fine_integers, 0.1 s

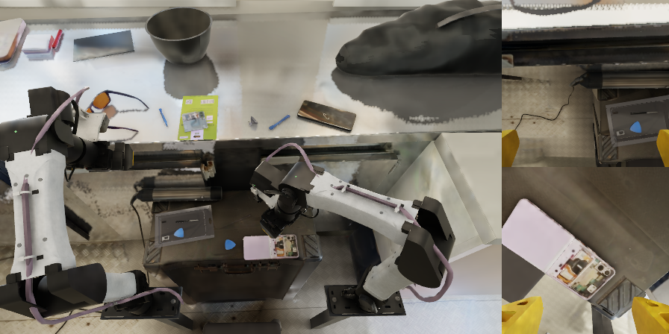R 185 -76 127, 8 5 -100, 67 -74 2, 61. L 273 363 304, 45 2 -89, 2 -100 -1, 94. Camera -126 15 859, 56 -1 -83, -1 -100 1
18494,-7617,12698,-29105,-11227,-1475,6133,27277,36255,30425,-30391,-238,-7224,9400

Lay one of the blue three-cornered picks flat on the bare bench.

17994,-4197,11616,-28637,-12056,-1306,6036,27279,36255,30427,-30390,-238,-7227,9400
